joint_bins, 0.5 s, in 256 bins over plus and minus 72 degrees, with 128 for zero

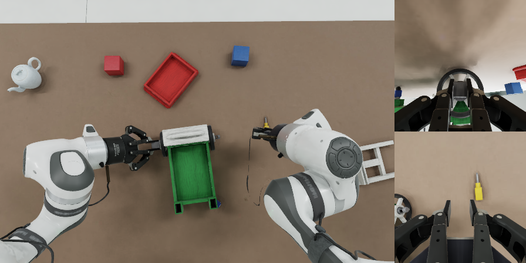R joints -10 3 30 -134 6 154 21, 543 -196 80, 25 17 -95, -8 -98 -20, 32. L joints 24 12 -46 -134 -75 143 -46, 509 134 43, 14 -76 -64, 99 11 8, 21. Camera 454 0 873, 12 0 -99, -1 -100 0

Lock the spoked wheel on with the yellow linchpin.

124 135 126 125 86 143 150 94 128 128 128 128 128 128 128 1
